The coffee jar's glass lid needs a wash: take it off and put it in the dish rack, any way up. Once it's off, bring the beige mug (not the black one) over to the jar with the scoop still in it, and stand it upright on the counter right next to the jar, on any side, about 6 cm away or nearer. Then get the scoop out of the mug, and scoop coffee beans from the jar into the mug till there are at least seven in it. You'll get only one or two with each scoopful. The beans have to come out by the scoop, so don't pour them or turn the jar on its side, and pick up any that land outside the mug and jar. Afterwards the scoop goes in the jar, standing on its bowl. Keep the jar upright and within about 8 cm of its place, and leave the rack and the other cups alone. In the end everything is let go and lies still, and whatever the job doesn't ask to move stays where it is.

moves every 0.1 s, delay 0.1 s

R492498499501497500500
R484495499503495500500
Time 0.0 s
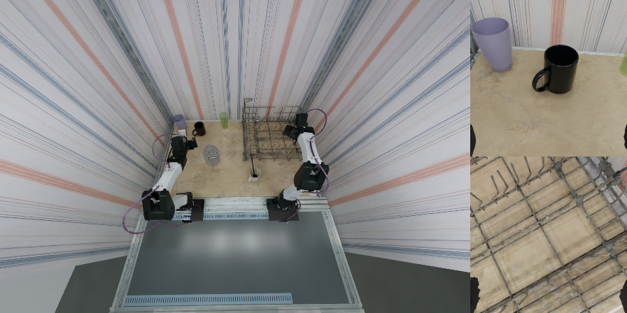C560 R597686397523580555587509452091 L420683389493538592599496510091

R464490495506489500500
R447481492509484500500
R435470489513480500500
R431463490516478500500
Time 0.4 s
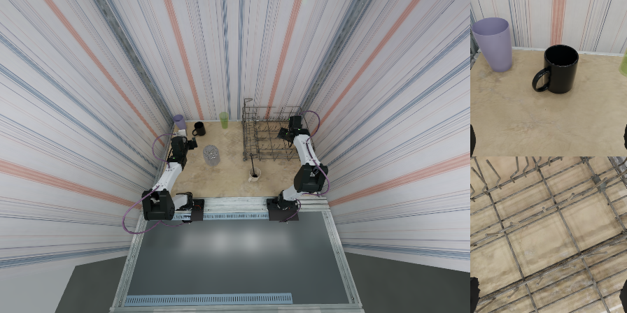C560 R585688394516581557592509462091 L420683389493538592599496510091

R431465489516478500500
R432469489515479500500
R432471489515479500500
R433470489515479501500
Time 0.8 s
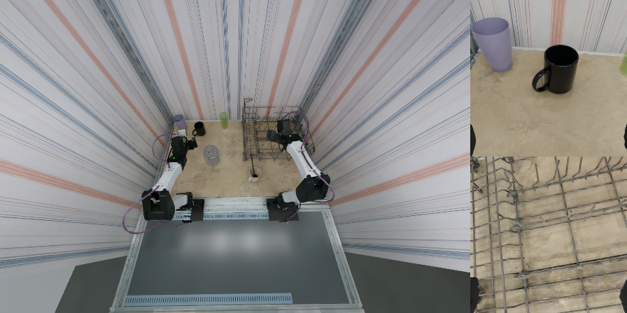C560 R561681390499574568598513487091 L420683389493538592599496510091

R434468489515480501500
R435466490516480501500
R434466490516480501500
R435465490517480501500
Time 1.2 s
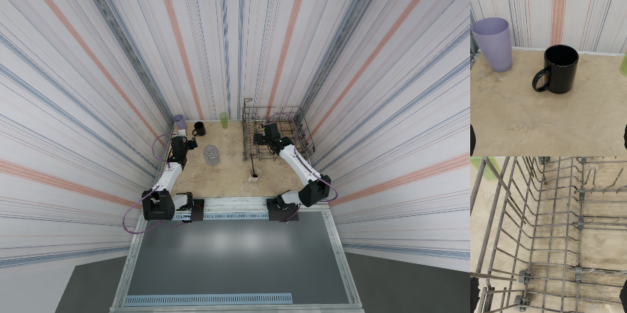C560 R537677385480567571598514514091 L420683389493538592599496510091

R436466491517481501500
R435468493516481501500
R434476495514481500500
R433484496512481499500
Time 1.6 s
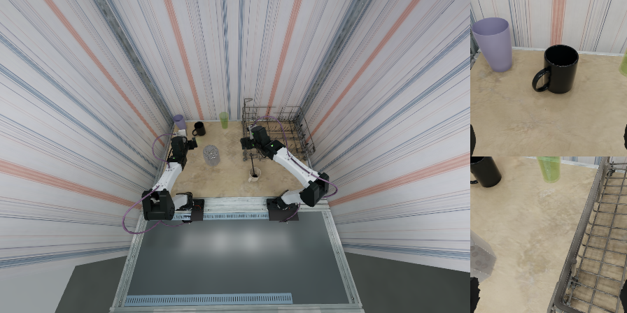C560 R515673379462561570591512539091 L420683389493538592599496510091

R434495495509481498500
R434502494507481497500
R433508494505480497500
R432513492504480496500
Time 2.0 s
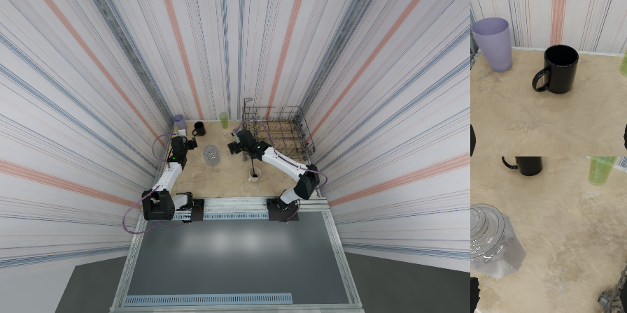C560 R495678375452562562582505558091 L420683389493538592599496510091

R434515492503480497500
R436514491502480497500
R449506495502485499500
R460499498503489501500
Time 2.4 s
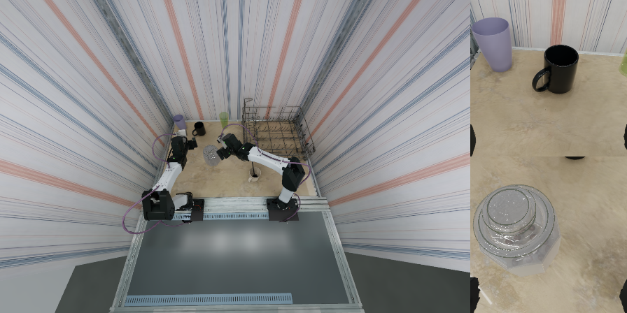C560 R476689371447568550569500572091 L420683389493538592599496510091

R477492499503494503500
R486488501503496503500
R489487502503497504500
R490486503503498504500
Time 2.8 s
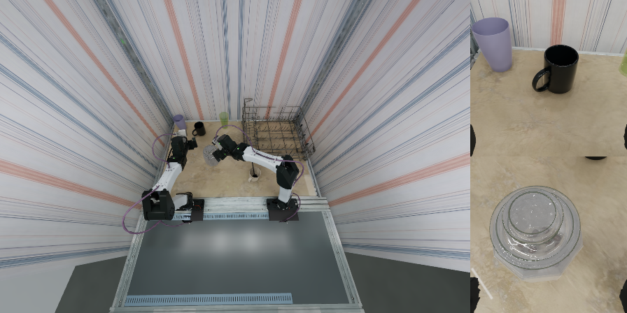C560 R471691370445569547565499576091 L420683389493538592599496510091

R490487503503498504500
R490487503503498504500
R491489503502498503500
R494494501
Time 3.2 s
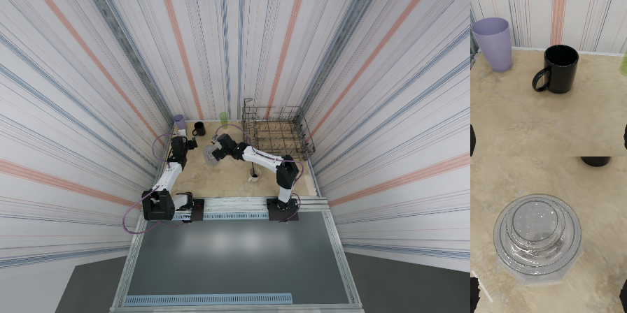C560 R469689371443567548564500577091 L420683389493538592599496510091

R497498500
hold
hold
hold
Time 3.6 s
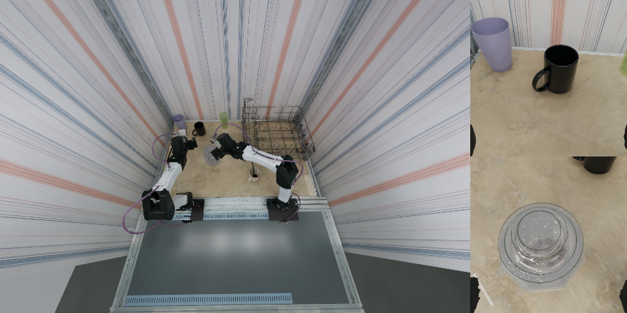C560 R468688371442566547563500578091 L420683389493538592599496510091

hold
R495503503500501500500
R491506505501501501500
R481514511
R474520515
R470523518
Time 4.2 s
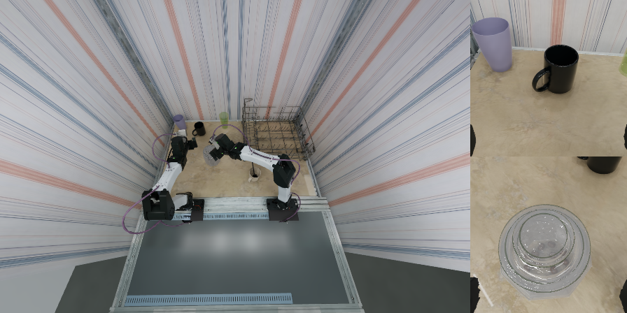C560 R463693373441566547562500578091 L420683389493538592599496510091

R471524517
R478518515
R483512515501502501500
R489505513
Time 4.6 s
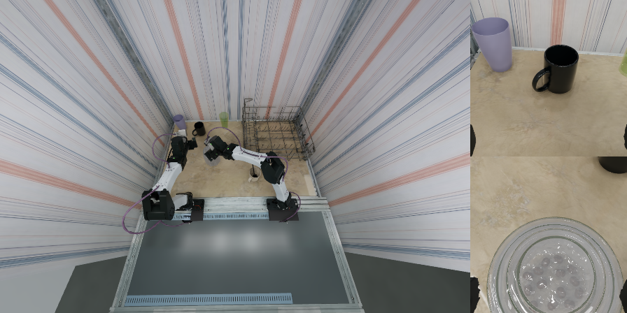C560 R455701376442567546561500579091 L420683389493538592599496510091

R493501511
R499501507
R501500505
R502500505
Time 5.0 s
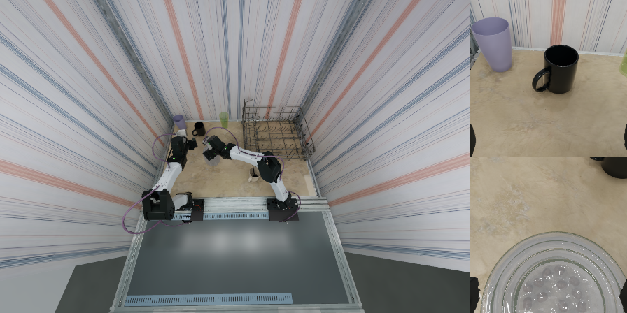C560 R452702378441566546561500579091 L420683389493538592599496510091

R502500505
R502500504
R502500504
R502500504
R502500504
R502500504
R502500503
R501500502
hold
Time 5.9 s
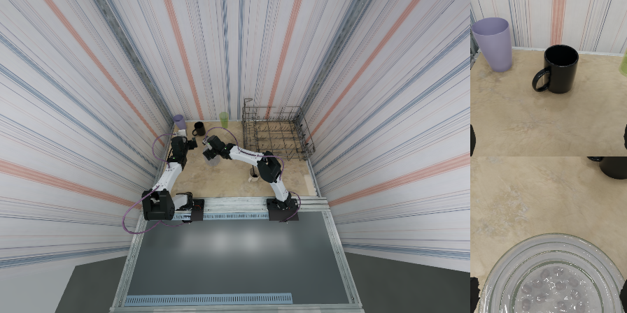C560 R452702379441566547562499578091 L420683389493538592599496510091

hold
hold
hold
R502500500500500500495
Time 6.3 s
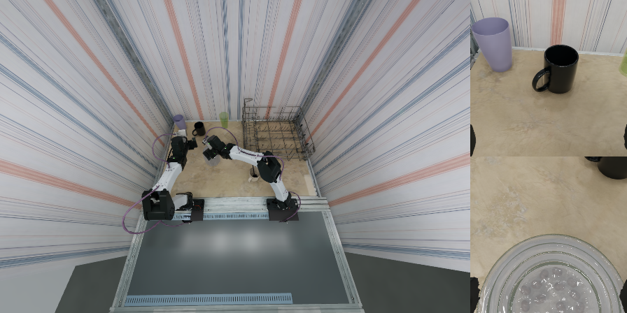C560 R452702379442566547563499578091 L420683389493538592599496510091

R504500501500500500495
R504500501500500500490
R503501500500500500490
R504501500499500500490
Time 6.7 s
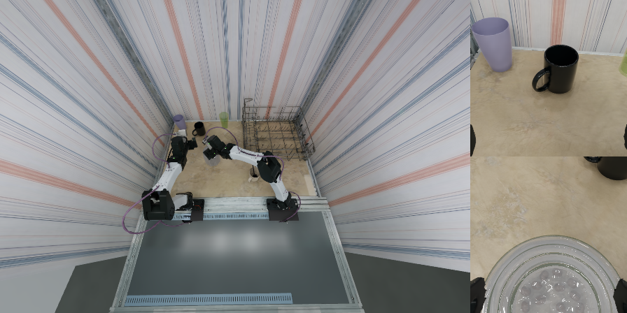C560 R452702379441566548563500578081 L420683389493538592599496510091

R504501500499500499490
R504502499499500499490
R504502499499500499490
R504502499499500499490
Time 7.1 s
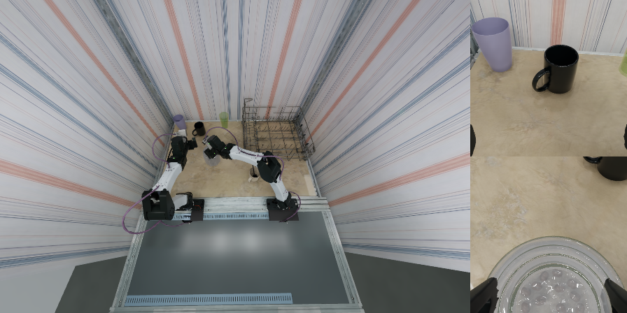C560 R452702379441565548563500578065 L420683389493538592599496510091

R504502499499500499490
R504501499499499499490
R503501498499499498490
R501497499498499498495
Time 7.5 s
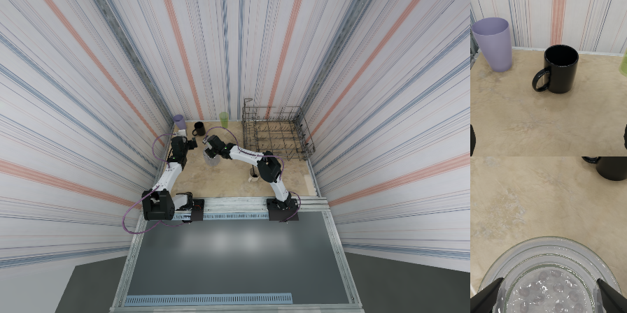C560 R452702380441565548563500578057 L420683389493538592599496510091

R500493500498499497495
R500483499497499497495
R499473500498499498505
R503458503500500500500
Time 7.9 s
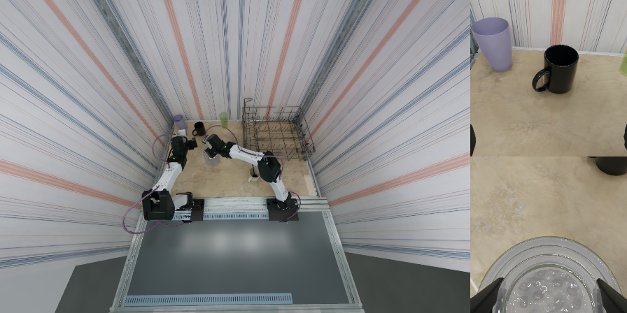C560 R453701379444569546563499577057 L420683389493538592599496510091

R508447506501502502500
R526444515502506503500
R541441521504510505500
R556439524504512505500
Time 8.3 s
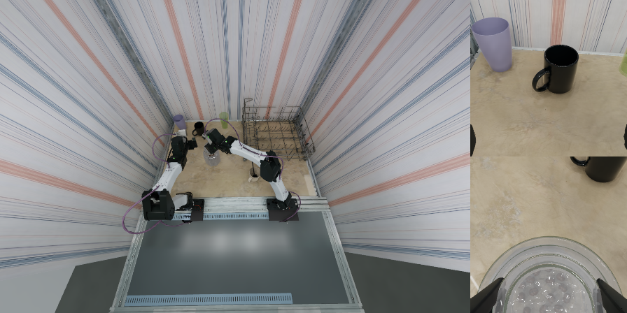C560 R457692382447570547565499576057 L420683389493538592599496510091

R563427524506514507500
R565422521508514507500 L504499495497501500500
R564426519508514507500 L508498490494501501500
R563435518506513505500 L521485482493504501500
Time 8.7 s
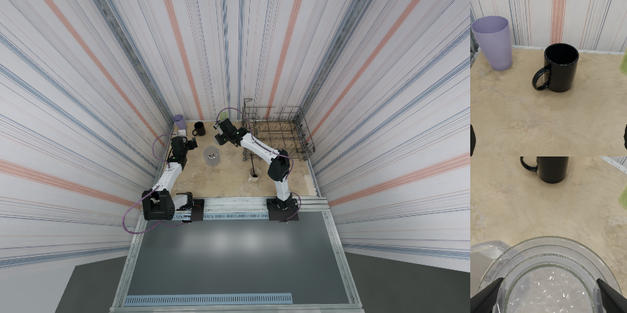C560 R476679392453569555576500565057 L420684389493540591599496509091

R563441518505513504500 L532465476495506502500
R563439519505513504500 L543454471499507502500
R562431518507513506500 L547458467500507502500
R561424515509513507500 L550478463497508502500
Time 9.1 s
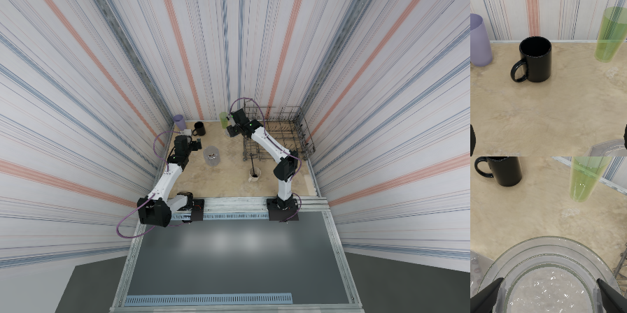C560 R496670400462570561585499553057 L433677382502544590600498499091

R561424512509512507500 L549489462495507503500
R560426512509512506500 L549492461496507503500
R560430512508512506500 L550489462497507502500
R555446516508511505500 L549486463498507501500
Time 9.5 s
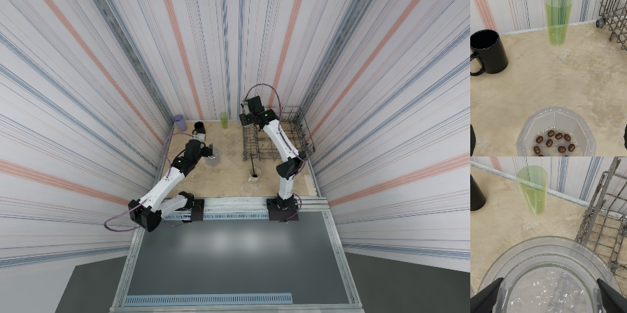C560 R517652408470565570592500539057 L455675370516549586598501481091

R549470521504510504500 L549485465498507501500
R543503524499508501500 L551488467498507501500
R539517526498507501500 L554494468497507501500
R538531522497507500500 L553501470497507501500
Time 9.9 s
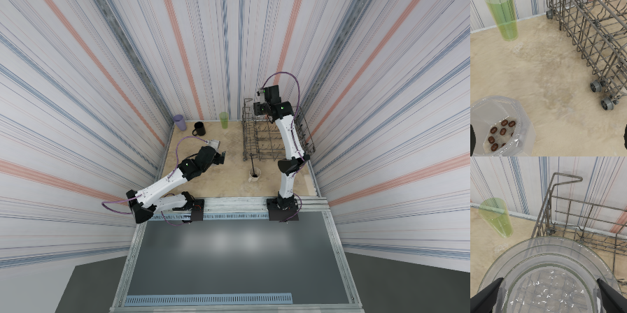C560 R536643415480561577597501524057 L476673357530552580593501464091

R536534521499506500500 L552504472498507499500
R536528519502506501500 L548513475498506498500
R537514518506506502500 L548519476499506497500
R537506518508506501500 L548526479500506496500
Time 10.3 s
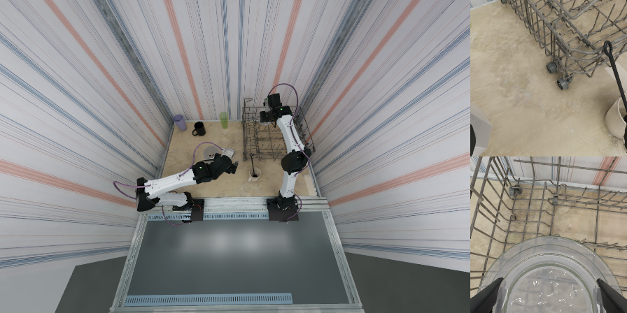C560 R553673421493577563599500511057 L496680344540558571587502450091

R537507518508506500500 L549534480500506495500
R532514514502505500500 L546545481499506496500
R528522511497504499500 L546548480499506496500
R516523510491501499500 L545546480499506496500
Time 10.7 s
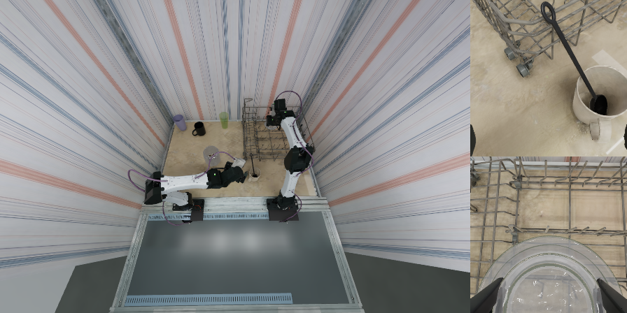C560 R565682423499580560600500502057 L509694337545561565582502442091

R506532509484499499500 L544545480499507496500
R498523511487497499500 L534534485499505497500
R496510509492497500500 L524526489499504498500
R496497502497497500500 L514511494499502497500
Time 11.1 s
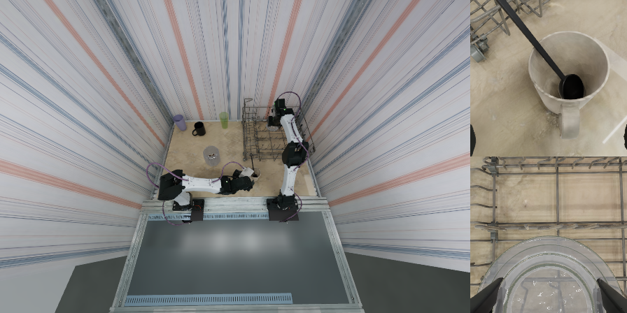C560 R568693427501587549600499499057 L519710331548564560577503436091

R496491501500497501500 L509504496500501497500
R496492499501497501500 L506501497
R496493500501497501500 L504502497
R497492501502497501500 L503503498
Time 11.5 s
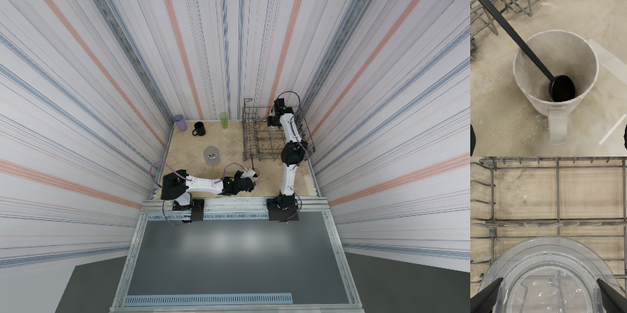C560 R568693427501588547600499499057 L521711330550563560576502435091

R497492501502497500500 L503503498
R497492501502497500500 L502503498
R498492501 L501503499
R498493501
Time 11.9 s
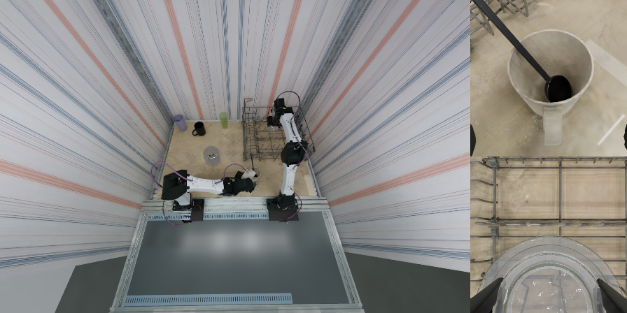C560 R568693428500588547600499501057 L522711329550563559576501435091

R499495501
R499496500
R500496500
R500496500
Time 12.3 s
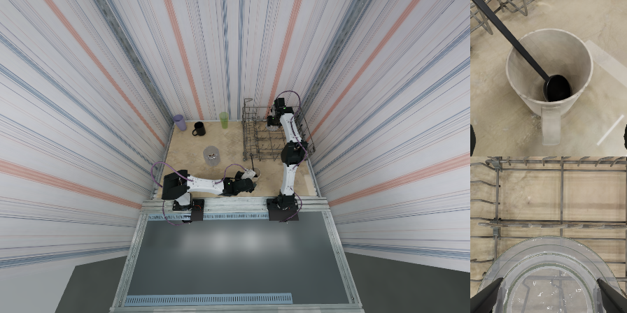C560 R568692428500588548600499502057 L522712329551563559576501435091

R500496500
R500496500
R500496500
R500497500
R500497500
R500498500
R500498500
R500498500
R500498500
R500498500
R500498500
R500498500
R499501499499500500500
R499503499497500500500
R498509502496500500500
R497518505494500500500
R497535506491500500500
R497551507488500500500
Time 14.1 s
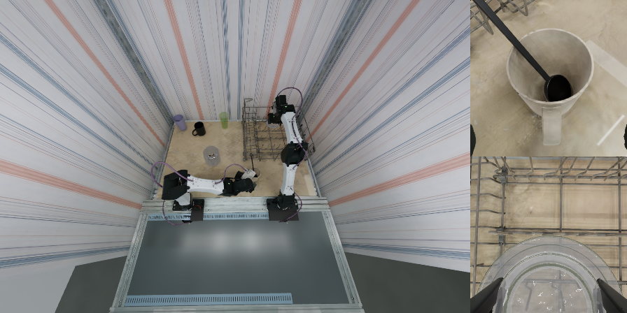C560 R567686429499586551600500502057 L522712329550563560576501435091

R497558506487500500500 L505502503500500499500
R497555507489500500500 L510504506500501497500
R497548508493500500500 L518512514500501497500
R497544509495500500500 L525517520500502496500
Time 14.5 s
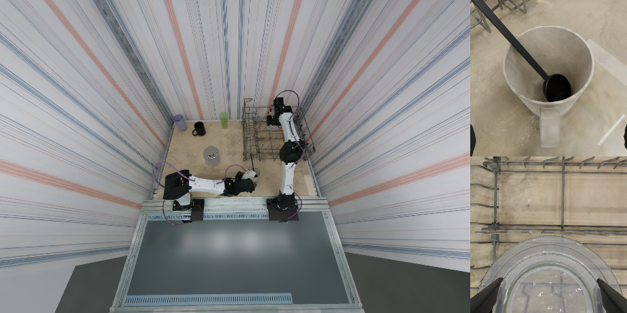C560 R567695431500589546600499502057 L523714330550563560576501435091

R497541508496500500500 L521512518500502497500
R497542508496500500500 L524508518500503496500
R498543507496500500500 L528501517501504494500
R498540506496500500500 L528499516501504494500
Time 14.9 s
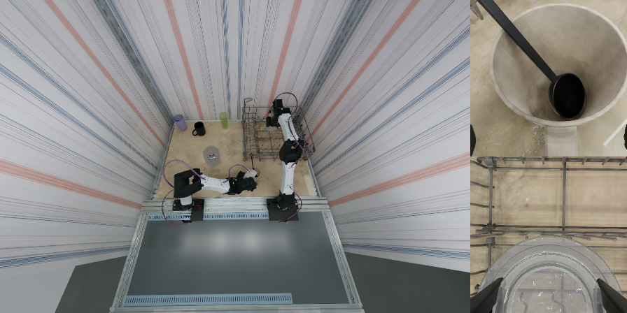C560 R567700432500589545600499502057 L526723335547564560577503436091

R498541505496500500500 L525500516501503496500
R498540505496500500500 L523498514500503496500
R498539505496500500500 L522495512500503496500
R498539505496500500500 L518494510500503496500
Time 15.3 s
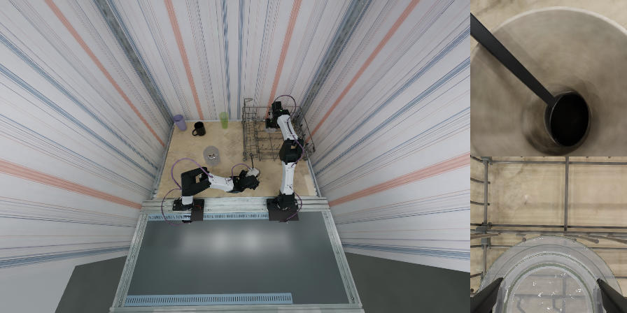C560 R567704432499590544600500502057 L530727339547564561577503437091

R498542505496500500500 L515493507500503497500
R499545505496500500500 L514492506500503497500
R499539507 L514491506500503496500
R499535507 L513491505500503496500
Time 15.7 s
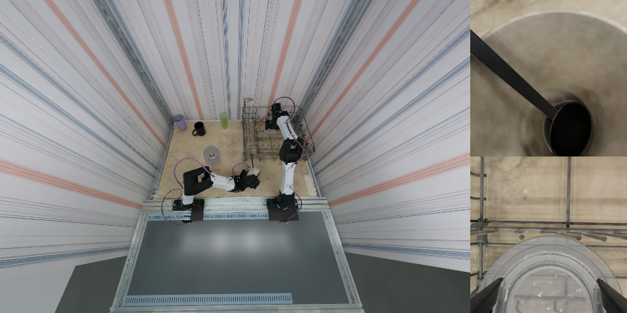C560 R567708431499590543600500503057 L531729340547564561578503437091

R499534506 L513491505500503497500
R500534506 L512491504500503497500
R500532505497501499500 L512491504500503497500
R500529505 L512490504500503497500
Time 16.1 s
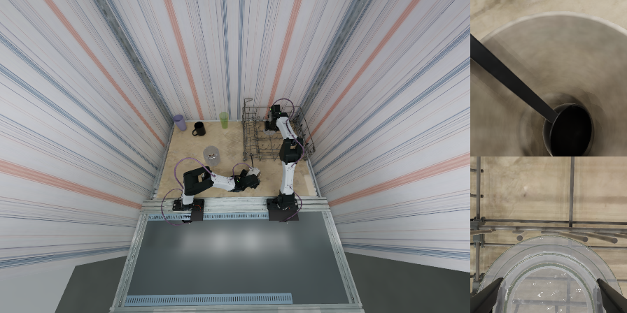C560 R566710431498591542600501503057 L531729340547564560578502437091

R500528505 L510492503500503497500
R500528505 L506495501
R500528505 L503499500
R500528505
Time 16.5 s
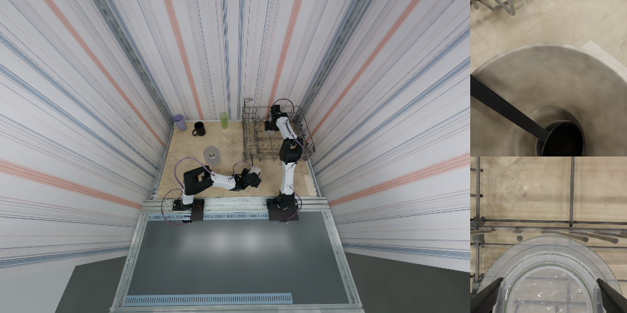C560 R566711431498591542600501503057 L534727341550563559576500435091

R501526505
R502520505
R502509504
R502500504
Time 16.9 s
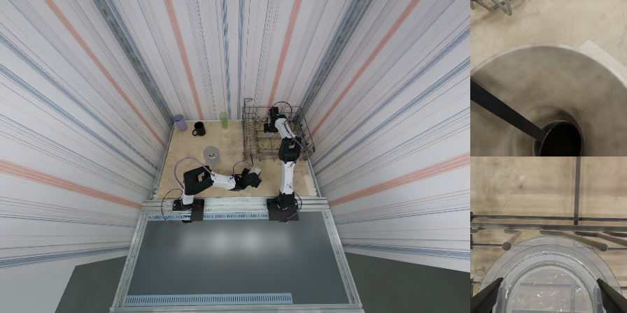C560 R566718432498592538600500503057 L534727341551563559576500434091

R501495503
R501494503
R501494503
R501494503
R501494503
R501494503
R501494503502500500523 L500499500500499500494
R501495503502500500523 L500499500500499500494
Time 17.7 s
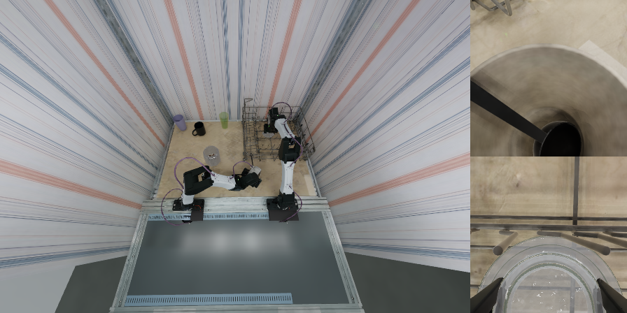C560 R567719433499592539600500502061 L534727341551563559576500434090

R499497497499500501515 L499500500500499500488
R499502488495499501500 L498501500500499501488
R499503485493499501500 L498501500500500501488
R499503486493499501500 L498501500500500501488
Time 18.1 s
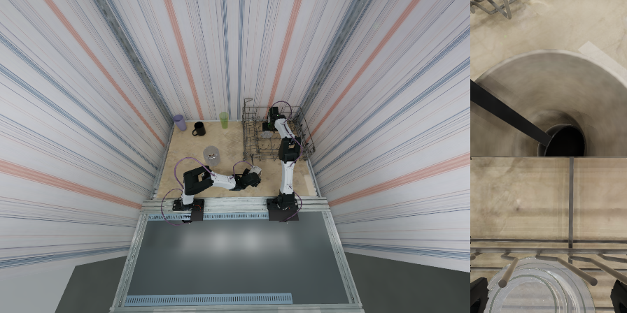C560 R567717436500589545600499501080 L534726341551562559576500435077

R499503486494499501500 L498502499500500501494
R498502488495499501500 L498502500500500501494
R498501490496499501500 L498502500500500501494
R498501492497499501500 L498502500500500501504
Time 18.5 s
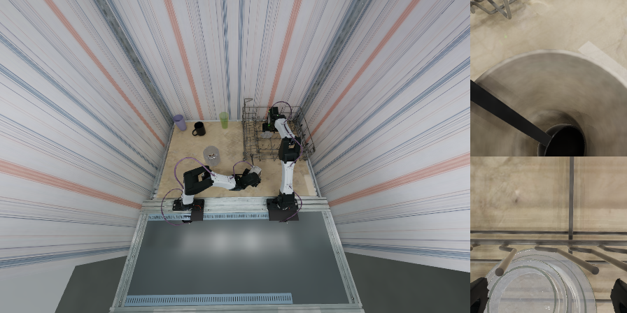C560 R567718434500591542600499501080 L534726341551562559576500435077

R499497493497499501500 L498501500
R499494492497499500500 L498501499
R499481494498499500500 L498501500
R500470498501499500500 L498501500
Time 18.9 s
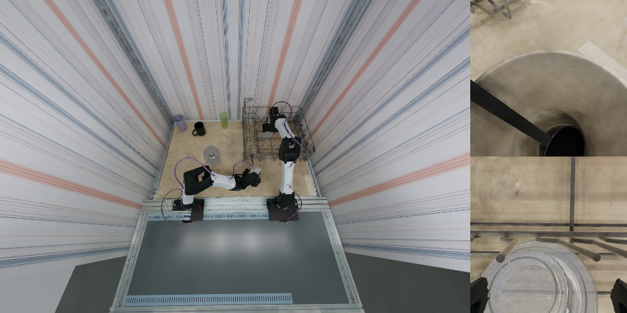C560 R567717433500592540600499502080 L534726341551562559576500435077

R499451502508499501500 L497499499
R499441503512499501500 L495497499500499503500
R498434499514499501500 L493487500500498503500
R497428498515498501500 L490478501500496503500
